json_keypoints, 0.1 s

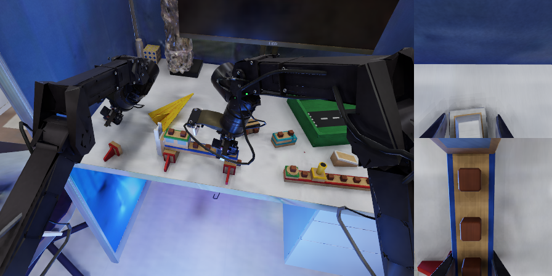R 386 -41 47, 6 23 -97, 97 -23 0, 31. L 563 293 22, 28 66 -70, 96 -25 14, 44. Camera -57 8 536, 71 -2 -71, 0 -100 3
{"right": {"points": [379.7, -68.3, 164.1, 361.5, -34.9, 47.4, 411.3, -46.5, 47.5]}, "left": {"points": [529.9, 213.5, 105.3, 593.8, 284.8, 26.3, 532.9, 300.9, 17.2]}}

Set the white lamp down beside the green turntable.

{"right": {"points": [379.7, -68.3, 164.1, 376.7, -38.4, 47.5, 396.1, -42.9, 47.5]}, "left": {"points": [530.5, 213.8, 102.7, 573.3, 289.8, 19.7, 554.2, 294.8, 16.9]}}
